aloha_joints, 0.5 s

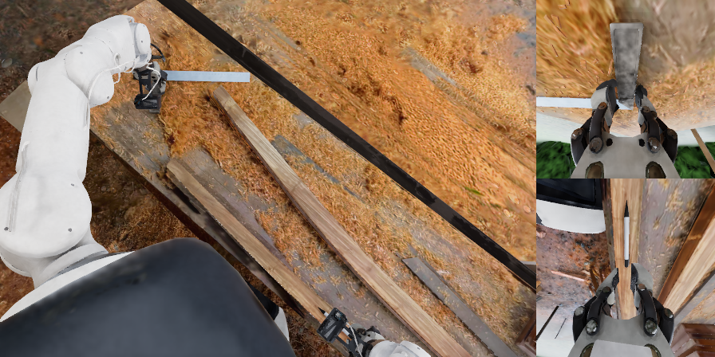R joints 20 -31 -54 -114 -46 -31 30, 275 -247 88, -6 20 -98, 98 20 -2, 20. L joints 22 -33 47 -31 110 1 46, 288 668 15, 1 -1 -100, -78 63 -1, 29. Camera 201 -5 1071, 16 20 -97, 78 -62 0
[0.376, -0.581, 0.827, -0.538, 1.926, 0.010, 0.795, 0.24, 0.346, -0.537, -0.947, -1.987, -0.801, -0.541, 0.524, 0.16]

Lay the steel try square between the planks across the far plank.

[0.312, -0.541, 0.842, -0.606, 1.961, -0.009, 0.786, 0.00, 0.346, -0.537, -0.947, -1.987, -0.801, -0.541, 0.524, 0.17]
